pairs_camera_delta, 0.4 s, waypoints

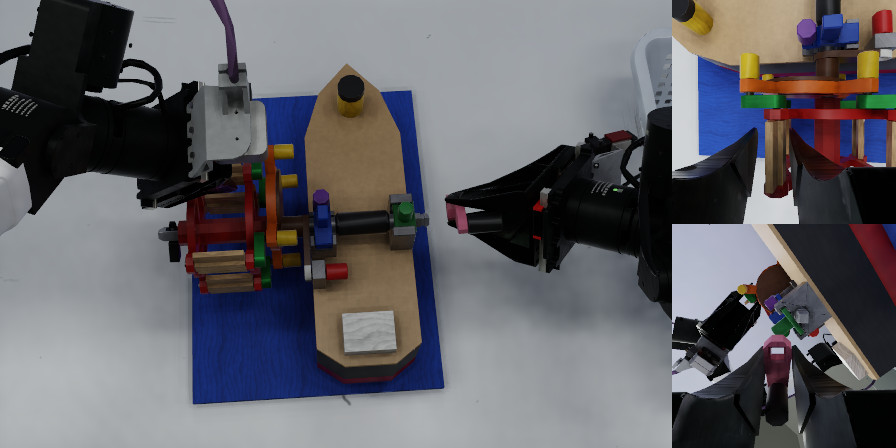R 117 -15 778, -82 -22 52, 11 85 52, 21. L -98 -49 780, 75 9 66, 6 98 -20, 24. Camera 860, 1 -37 -93

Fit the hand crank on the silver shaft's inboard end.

R: position x=-4 y=+4 z=+13 rotation rx=-3.4 ry=-5.0 rz=+2.0 grip=-21 | L: position x=+0 y=+0 z=+0 grip=-1
